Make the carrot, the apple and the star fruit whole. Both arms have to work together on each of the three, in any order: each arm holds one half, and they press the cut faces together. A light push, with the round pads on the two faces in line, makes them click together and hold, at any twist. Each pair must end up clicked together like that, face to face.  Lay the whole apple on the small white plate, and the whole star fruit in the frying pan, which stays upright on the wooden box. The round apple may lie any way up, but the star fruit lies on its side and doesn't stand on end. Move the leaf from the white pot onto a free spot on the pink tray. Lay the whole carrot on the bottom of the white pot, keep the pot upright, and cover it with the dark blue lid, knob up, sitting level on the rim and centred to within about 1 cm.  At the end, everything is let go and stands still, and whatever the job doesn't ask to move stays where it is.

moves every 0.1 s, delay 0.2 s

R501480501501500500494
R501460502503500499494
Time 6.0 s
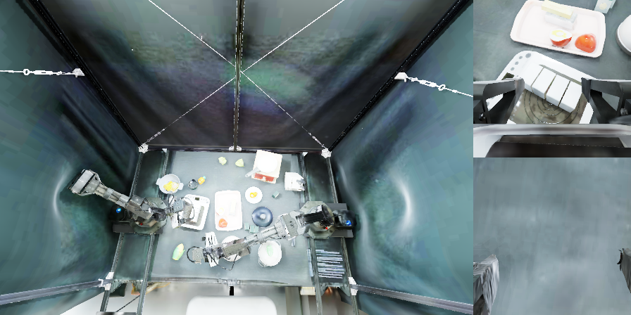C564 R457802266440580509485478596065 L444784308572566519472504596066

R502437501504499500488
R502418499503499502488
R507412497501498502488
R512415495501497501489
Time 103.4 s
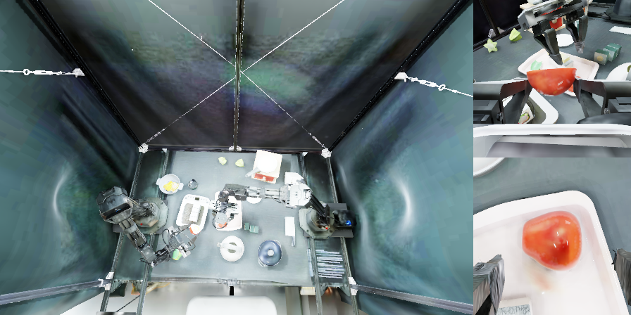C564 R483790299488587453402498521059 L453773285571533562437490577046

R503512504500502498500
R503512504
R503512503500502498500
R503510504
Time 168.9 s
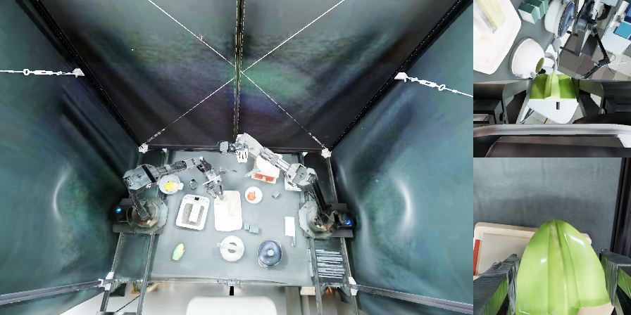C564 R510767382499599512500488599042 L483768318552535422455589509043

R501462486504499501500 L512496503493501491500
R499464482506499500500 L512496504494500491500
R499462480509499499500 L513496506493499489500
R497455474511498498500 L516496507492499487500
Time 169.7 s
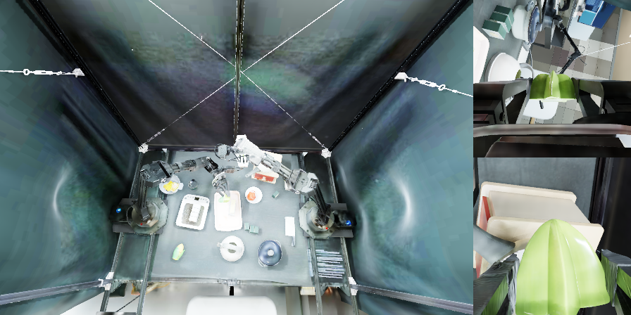C564 R511745372505596527496474596042 L493767321557509418478597495043

R482474471516497500500 L512499511492496485500
R479478471518497500500 L512500514492495483500
R483483479514497501500 L509499510494496487500
R479486477515496502500 L500498504495497490500
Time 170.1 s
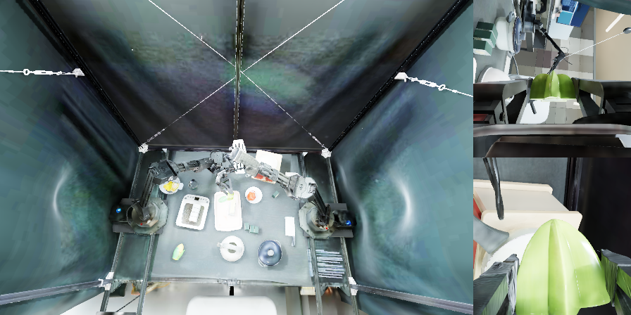C564 R507738365506591541494459591042 L497768324559495420492599487043

R476488476517496502500 L491499498496497491500
R481491481514497501500 L491500496497498494500
R477495474515496501500 L493500497497499497500
R475495472517497503500 L496499498
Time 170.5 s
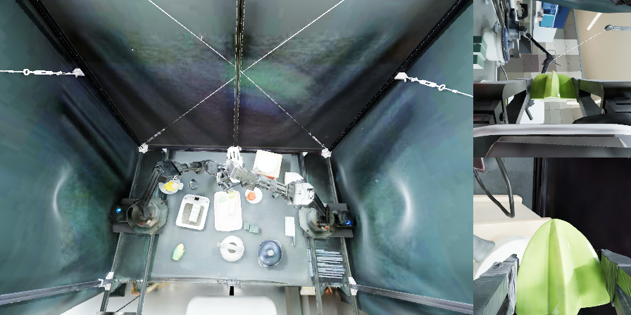C564 R501731358503581558492442581042 L498768326561482423507598482043

R479496477514497502500 L497499498
R476502473514496502500 L497498498
R475504472515496504500 L497499498
R477506475514497503500 L497499498
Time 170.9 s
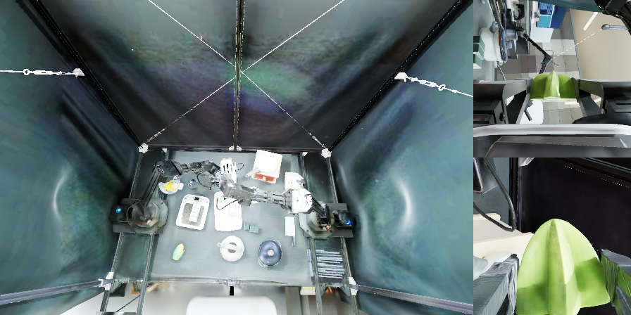C564 R493729349498569573490428568042 L497768326561479424509598481043

R477512473513496503500 L497499499
R477519474513496504500 L498498498
R475523474513495504500 L497499499
R477529477511495504500 L497498498
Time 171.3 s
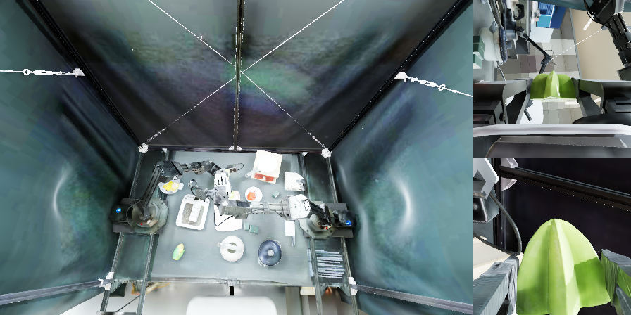C564 R485732341492556582491417556042 L497768326561479424509598481043

R481534479509496503500 L497498498
R483537483507496503500 L497498498
R489526489505497501500 L497499498
R492527490504497501500 L498498498
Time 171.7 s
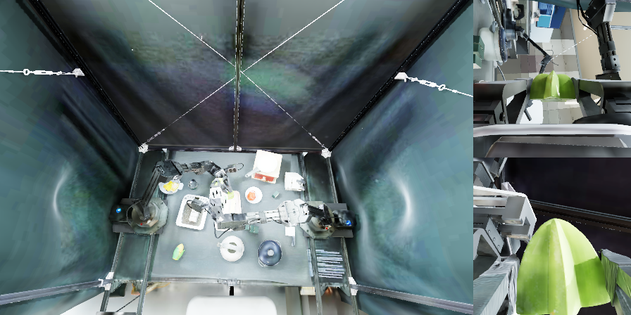C564 R478742334486546588493411545042 L497768326561479424509598481043

R493530489504497503500 L498498499
R491538487504496503500 L498499499
R493528488503496501500 L498498499
R496526490503496501500 L498498498
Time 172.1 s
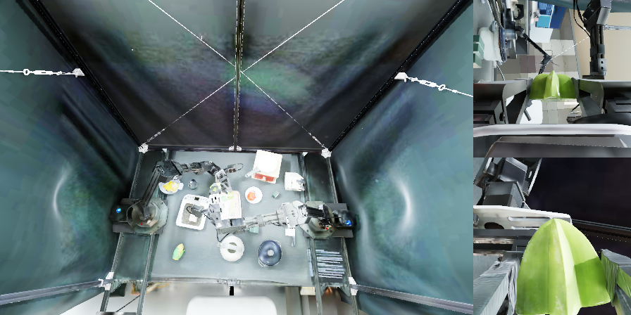C564 R475753331482542589495409542042 L497769326561479424509598480043

R498524490503496502500 L498499499
R500525492502497501500 L498498499
R500522491502497501500 L498498499
R500518492502497501500 L498498499
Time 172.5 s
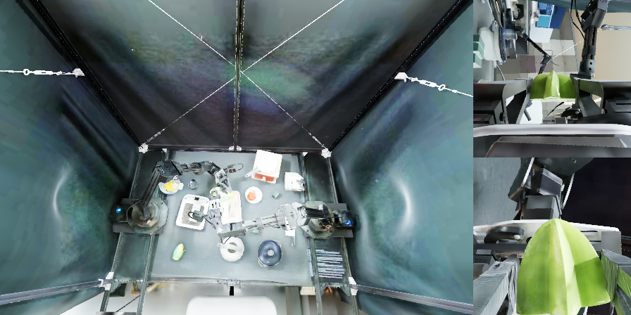C564 R474762330478540589495408540042 L497769326561479424509598480043

R499512494502498500500 L498498499
R502508496 L498498499
R505505499 L498498499
R506504500501499501500 L498498499
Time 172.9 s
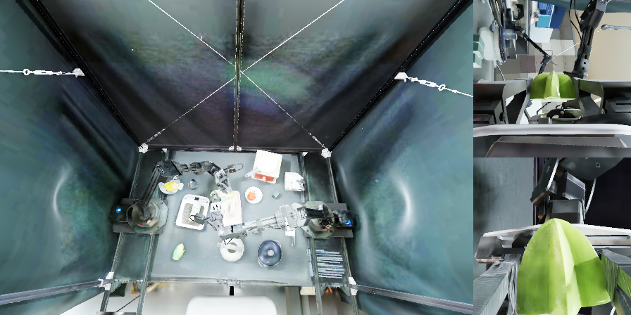C564 R474768328476539589494408539042 L497769326561479424509598480043

R507501500 L498498499
R507495502501499503500 L499498499
R506493501501499503500 L498498499
R505492502501499503500 L498498499
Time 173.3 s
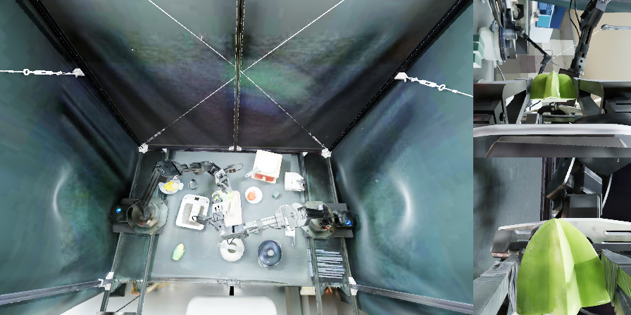C564 R476773328476539589492408539042 L497769326561479424509598480043

R503492500 L498499499
R502491500 L499498499
R501491500 L499498499
R500491500 L499498499
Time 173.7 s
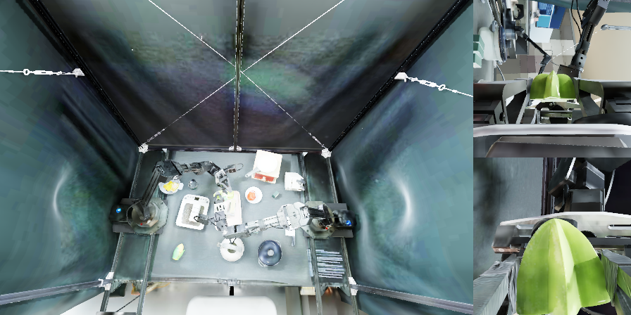C564 R477773329474539588492408539042 L497769326561479424509598480043

R500491500 L498498499
R501491500 L498498499
R500492500
R500491500 L499498499
R500491500 L499498499
R500491500
R500490500 L499498500
R500492499
R501495499 L499498500
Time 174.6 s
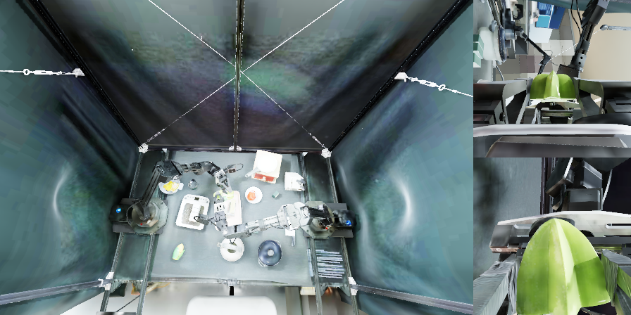C564 R477772329474539588493408538042 L497769326561478424509597480043

R501497499
R501497500
R501497499 L499498500
R501497499
hold
L500498499
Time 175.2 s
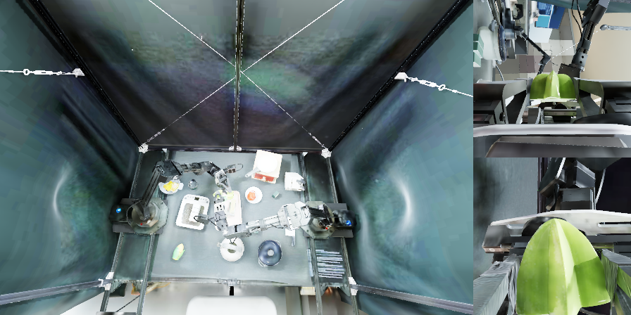C564 R477771329474538588494408538042 L496769326561478424509597479043

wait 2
L500498500
R502500499500500501490 L497497501500499499490
R505500500500501502490 L494497500500499498490
R507501500 L492497501
R507500499 L492499502
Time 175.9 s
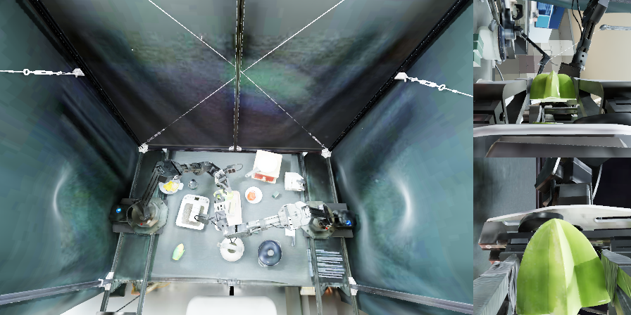C564 R478771329474538589495408538042 L496769326561478424510597479043

R505500498 L494499501
R505501497 L494500501
R506502498 L493500500
R507502497 L491501502
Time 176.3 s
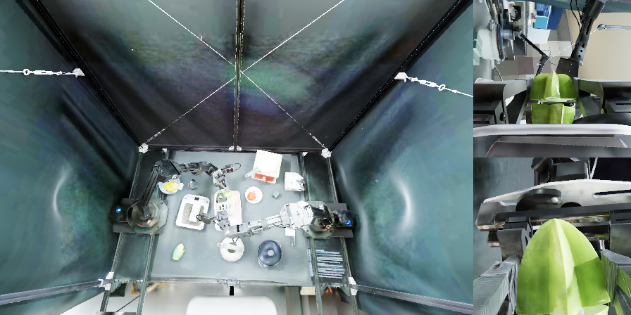C564 R480770329474537589497407538042 L494768326562477425511597479043

R508502498 L490500502
R508502499 L491501503
R508503500 L492502502
R508504500 L492502503
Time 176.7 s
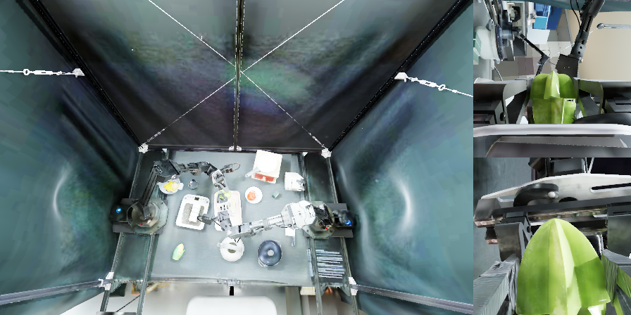C564 R480770329472536589497407537042 L493768326562476425512597480043

R507503500500503499490 L492503502
R508504500499503499490 L492503503
R508504500499503499490 L492503503
R508504500499503498490 L493502503
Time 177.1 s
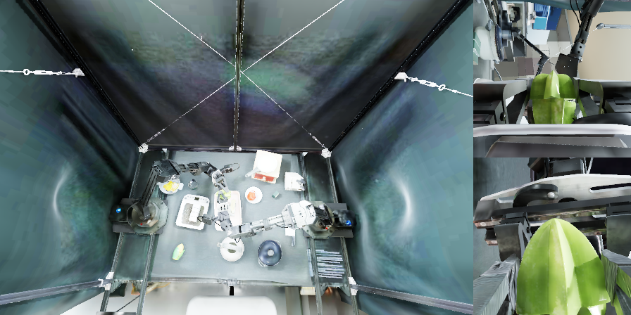C564 R480769329471536589497407537042 L493768326562476425513597480043

R508505500499503498490 L493502503
R508504500499503498490 L492502503
R508504500499503498490 L493502503
R508505500499503498490 L493502503
R508504500499503498490 L493502503
R508505500499503498490 L493503503
R508504501499503498490 L493503503
R508505500499503498490 L492502503
R505504500499503498504 L495502503500501500504
R503505500500503498500 L497502502
R503505500499503498500 L497501502500501501522
R503505500500502498500 L497502502500501501522
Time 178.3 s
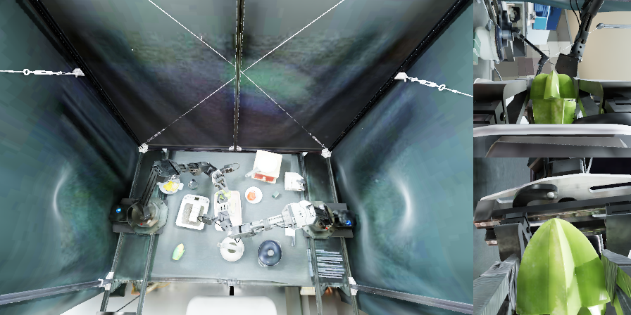C564 R480769329471536589498407537042 L493768326562476425513597480043

R502506500 L497502503500501501514
R499505499 L499502501
R499505500 L500503500
R499505500 L500502500
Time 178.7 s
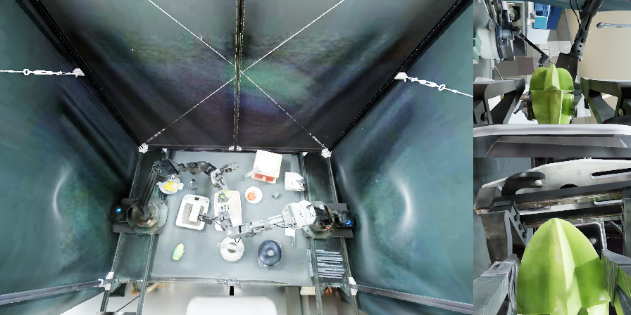C564 R482769329473536589498407537042 L492768326562476425513597480064

R499505499 L500502500
R499505500 L491506512
R499505499 L482509522
R499505500 L485509522
R499505499 L481507523
R499506500 L476505521
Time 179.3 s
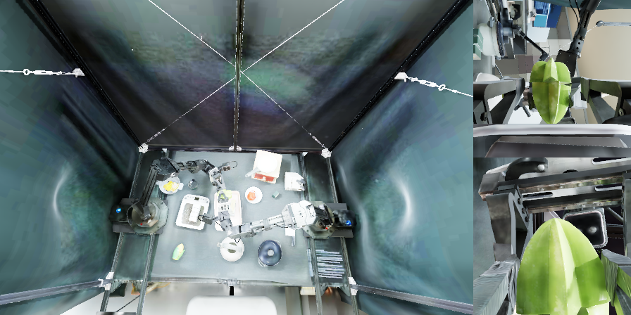C564 R482769329473536589498407537042 L488768330562477425513597480064

R499505500 L475504521
R499505499 L474493514
R499506500 L473483504
R499505499 L475478497
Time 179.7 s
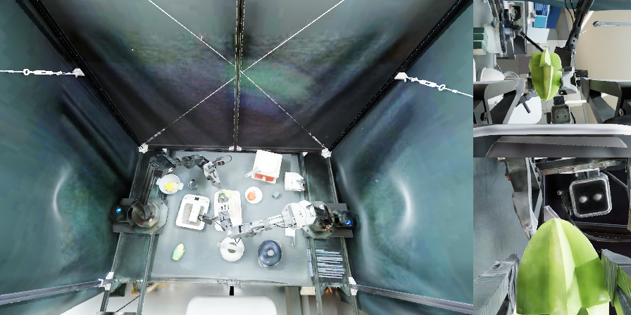C564 R482769329473536589498407537042 L480769338562477425513597480064

R506501512496504497500 L478478494
R512494524493507497500 L479479492
R514490530492509497500 L483482491
R517486535492510498500 L490490494
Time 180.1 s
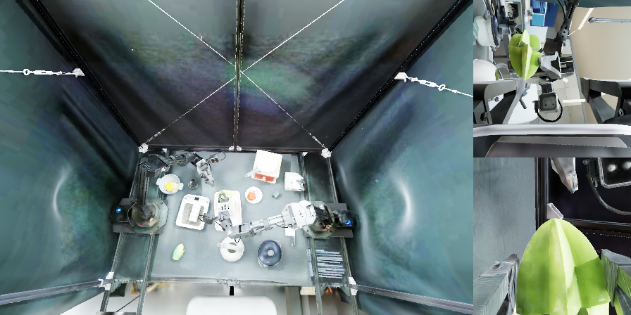C564 R482770329474538589497408538042 L473762338562477425513597480064

R519483533490510499500 L495497497
R520483533489510499500 L498501498
R513486524492507500500
R514487523492507501500 L500502500
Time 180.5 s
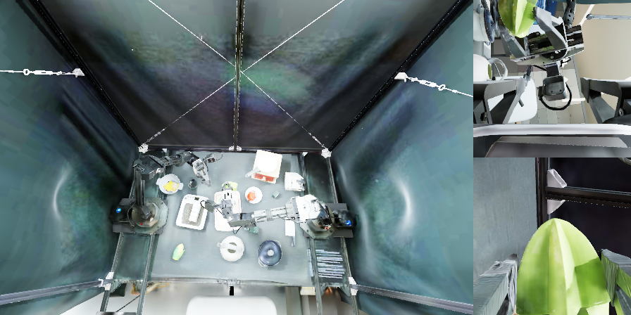C564 R490765341487549586499413549042 L469757336562477425513597481064

R516486523490507501500
R520481527488508501500
R515486524491506501500
R517487523491506502500 L499502500
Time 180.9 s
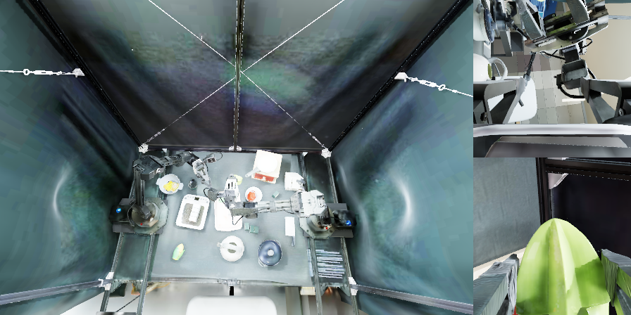C564 R496761348494558581504419558042 L469757336562477425513597481064

R519487522489505502500 L500502500
R523485525487505502500 L500502500
R526486528486506504500
R528487528485506506500
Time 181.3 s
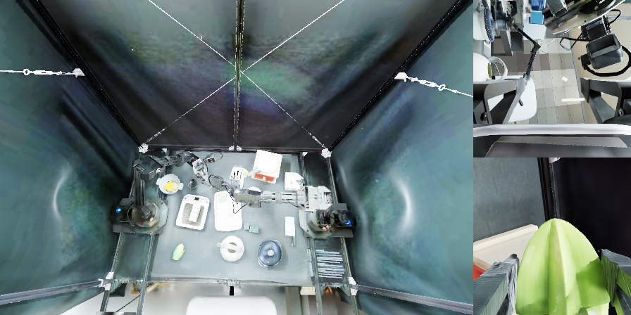C564 R503756356499567574510427567042 L468757336561477425512597480064

R524490524486504506500
R526497522485503507500
R528502522485504508500
R523504518488503507500
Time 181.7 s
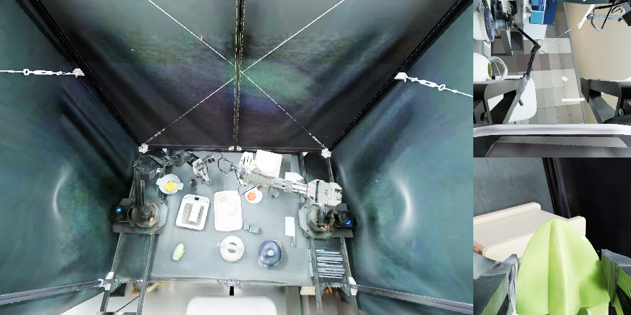C564 R514750365498579562520440577042 L468757336561477425512597480064

R524508518488504509500
R526513517486504512500
R519512513490503509500
R521514514491506510500
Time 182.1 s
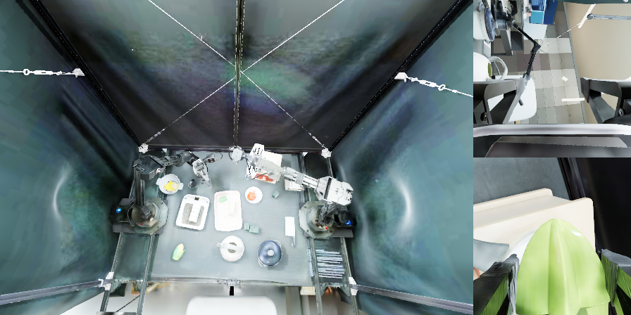C564 R522749370494586551529452583042 L468757336561477424512597480064

R523518512489506513500
R524521514490508515500
R525520516491509514500
R517519511493507511500
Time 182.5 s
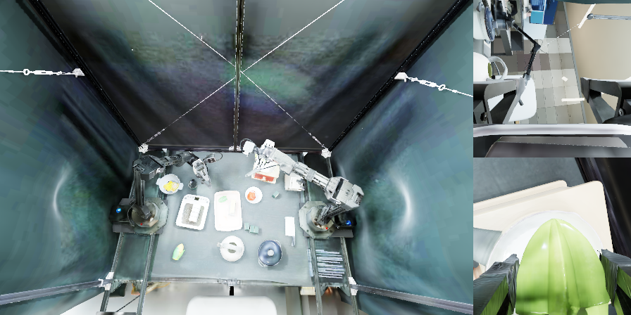C564 R533753375482590541543470585042 L468757336561477424512597480064

R508519507495504508500
R502522504497502504500
R500521503498500503500
R499519502
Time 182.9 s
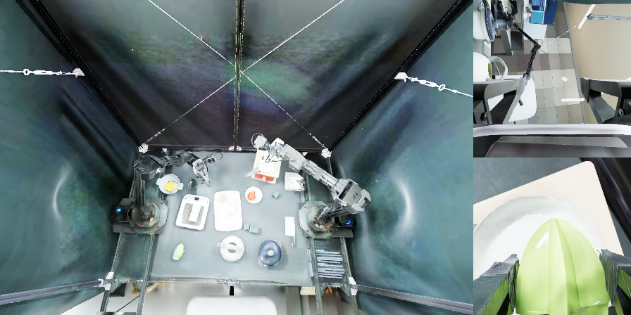C564 R540757378474589537554481582042 L468757336561477425512597480064

R500517503498501501500
R499516503498501501500
R500517504
R500516504498501501500
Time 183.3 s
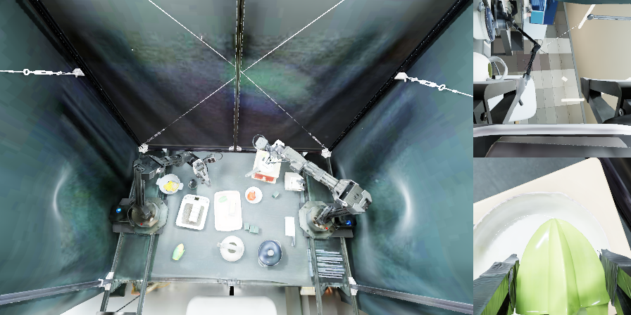C564 R540760378473589537554482582042 L468757336561477425512597480064

R499514504
R498512503
R498510503
R497509502
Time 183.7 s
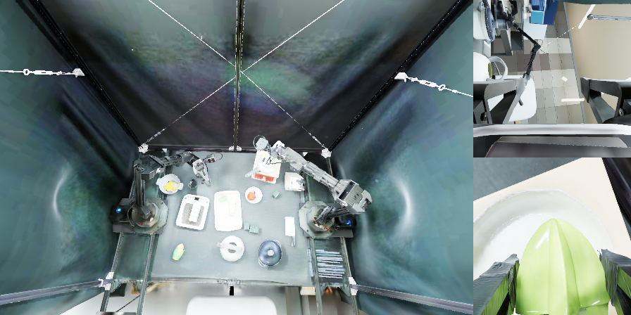C564 R541763378472588537555483582042 L468757336561477425512597480064

R497508502
R497509502
R498509503
R497509502
R498509503
R497509502
R497509502
R497509502
R497508503
R497509502
R498508502
R499509502
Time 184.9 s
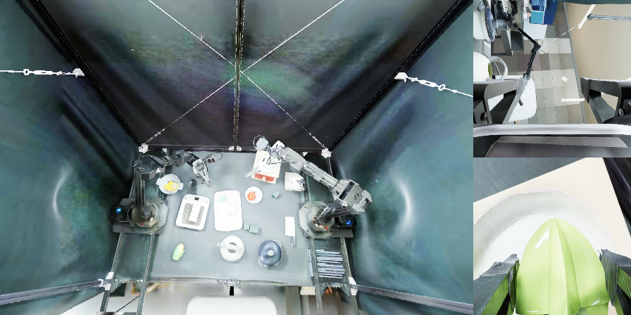C564 R541763378472588537555483582042 L468757336561477425512597480064

R498518503496501503500
R497525503494501506500
R498523503495501505500
R498522503496501502500
R497522501
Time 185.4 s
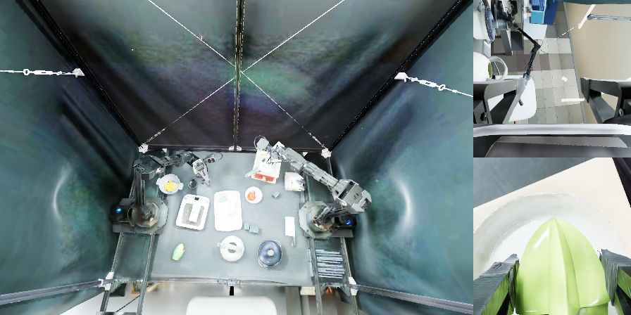C564 R541766378468588535557488581042 L468757336561477425512597480064

R498521501
R499520502
R498518501
R499517502
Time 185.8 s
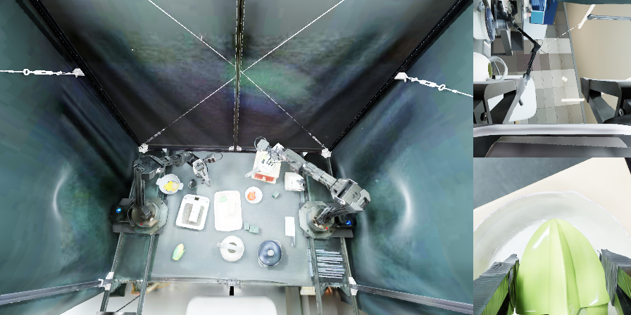C564 R540771378467588534558491581042 L468757336561477425512597480064

R499515502
R500515501
R499515501
R499515501
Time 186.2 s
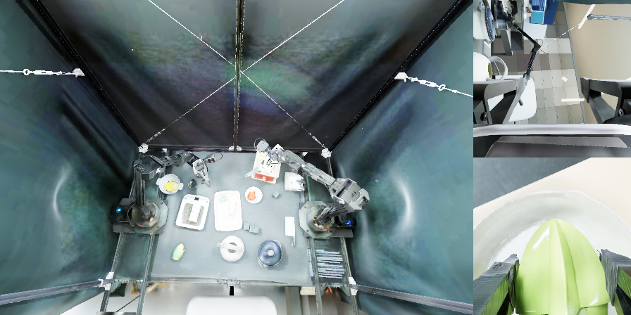C564 R540774378467588534558491581042 L468757336561477425512597480064

R499512502
R499511500
R499509501
R499508501
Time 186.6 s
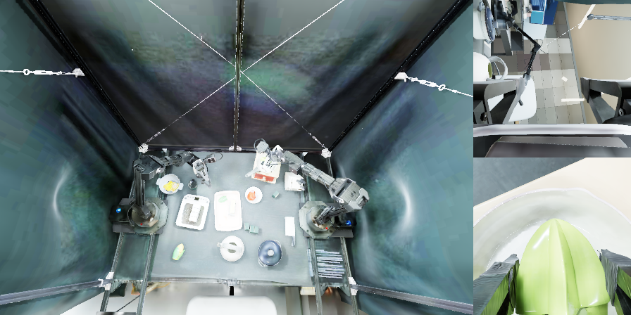C564 R540775378467588534558491581042 L468757336561477425512597480064

R499508501
R499508501
R499508501
R499508501
R499508501
R499508501
R499506501
R500505501
R500505501
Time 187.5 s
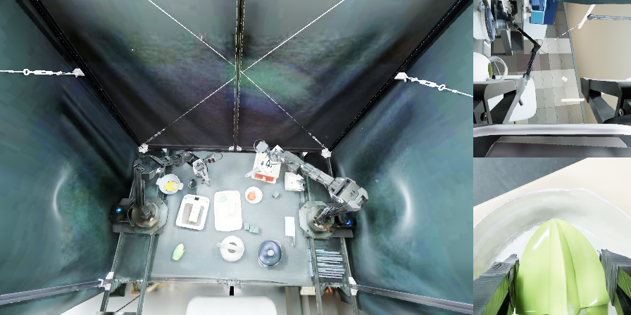C564 R540776378467588533558491581042 L468757336561477425512597480064

R500504501
R500505501
R500505501
R500505501
R501504501
R501504501
R500504501
R501504501
R501504501
R500504501
R500504501500500499518
R501504501500500499518
R500502500500500500512
hold
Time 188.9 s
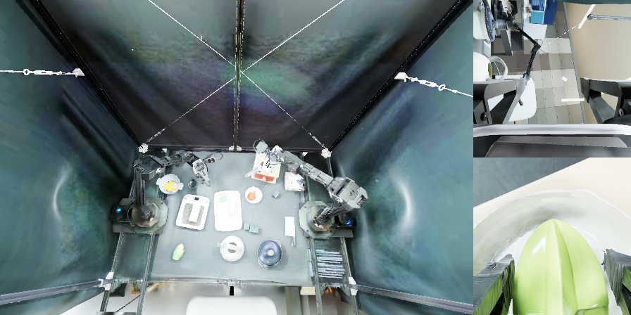C564 R540777378467588533557491581052 L468757336561477425512597480064

hold
hold
hold
R501485498
